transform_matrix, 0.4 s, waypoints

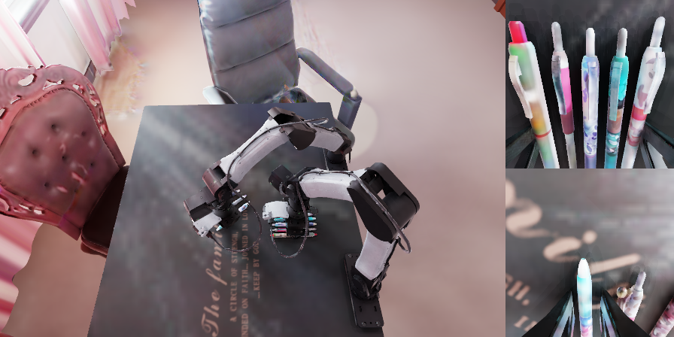R 397 12 13, -1 -1 -100, 69 -72 0, 25. L 175 23 15, -1 1 -100, 0 -100 -1, 85. Camera 316 455 948, -1 -57 -82, -100 2 0
right matrix: 0.722 0.692 -0.006 0.397 0.692 -0.722 -0.010 0.012 -0.011 0.004 -1.000 0.013; gripper: 0.025
left matrix: 1.000 0.004 -0.008 0.175 0.004 -1.000 0.011 0.023 -0.008 -0.011 -1.000 0.015; gripper: 0.085

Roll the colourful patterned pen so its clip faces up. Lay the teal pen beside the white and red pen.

right matrix: 0.722 0.692 -0.008 0.396 0.692 -0.722 -0.009 0.010 -0.012 0.001 -1.000 0.012; gripper: 0.005
left gripper: 0.077
